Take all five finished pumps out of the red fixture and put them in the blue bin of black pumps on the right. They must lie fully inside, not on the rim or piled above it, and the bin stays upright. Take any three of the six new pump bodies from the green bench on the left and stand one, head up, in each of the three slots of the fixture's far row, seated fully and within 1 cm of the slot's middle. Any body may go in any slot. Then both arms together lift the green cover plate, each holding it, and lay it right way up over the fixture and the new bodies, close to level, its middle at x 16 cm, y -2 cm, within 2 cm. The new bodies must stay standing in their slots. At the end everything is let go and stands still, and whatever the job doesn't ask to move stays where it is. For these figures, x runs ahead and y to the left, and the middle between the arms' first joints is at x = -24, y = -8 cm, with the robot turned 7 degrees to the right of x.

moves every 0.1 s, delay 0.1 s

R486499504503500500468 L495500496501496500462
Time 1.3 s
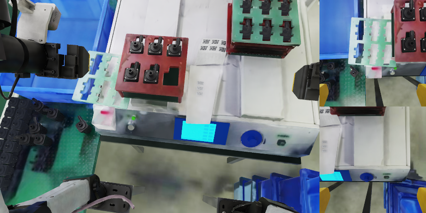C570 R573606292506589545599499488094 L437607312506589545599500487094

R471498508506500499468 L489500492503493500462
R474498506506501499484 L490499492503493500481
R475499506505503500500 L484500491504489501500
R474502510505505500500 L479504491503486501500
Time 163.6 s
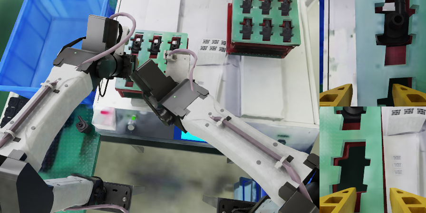C570 R501646315514577563599495484034 L462649333510586550599498484040

R499502502 L498500499
R499503501 L498501500
R498503501 L498502500
R498503501 L498502499
R498503501 L498502499
R496485503501500504500 L499483502502501501500
R494466504504500506500 L500464504506501500500
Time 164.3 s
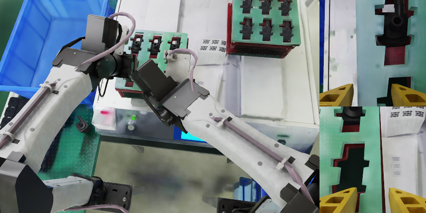C570 R502646315515576563599494484033 L462648333510586550599498485039

R495456502504500507500 L498456502506501500500
R496450501506501508500 L497453501507501500500
R504455495504501507500 L490460494504501501500
R510461490503500506500 L485464489
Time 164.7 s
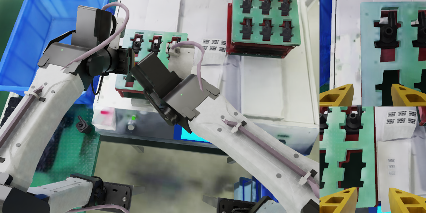C570 R503636313514576564599495484033 L461637331510584553599498485039

R514462488503501505500 L481464487
R515462488503501505500 L482462487503502501500
R514466491502501505500 L485465489503502501500
R512468493502500505500 L488470490502503500500
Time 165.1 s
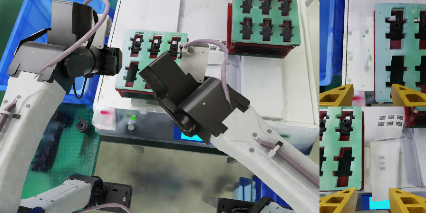C570 R509626307513575564599496484033 L455628325508584554599499487039

R507480498501500504500 L493483494500504500500
R502491501500500503500 L496494498499504501500
R499500502498500502500 L499501499497504501500
R500503502497500501500 L499504499496503501500
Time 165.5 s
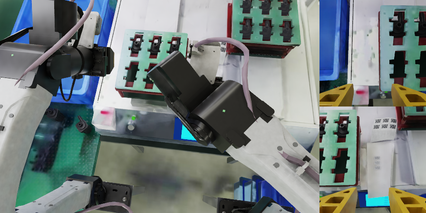C570 R513622304513575565599497484033 L452623323508584554599499487039

R500506502496500500500 L499506499496503501500
R500506502496500500500 L499506500496503500500
R499505503497500501500 L499506500496503500500
R498505504498501502500 L500505501496503500500
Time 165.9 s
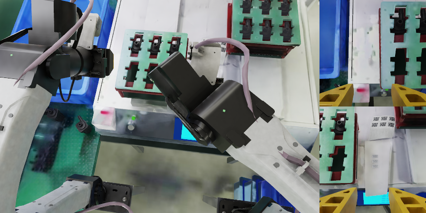C570 R513622303514576564599495485033 L451624322508585553599499487039

R498505504498501502500 L501505501497503501500
R498505504498501502500 L501505502497503501500
R497505504498501502500 L500505502497502501500
R497505504498501502500 L500505502497502501500
R498505504498501502500 L501504502497502501500
R497505504498501502500 L501505502497502501500
R498505504498501502500 L500504502497502501500
R498505504498501502500 L500504502497502501500
R498505504498501502500 L500504502497502501500
R498505504498501502500 L501504502497502501500
R498505504498501502500 L501504502497502501500
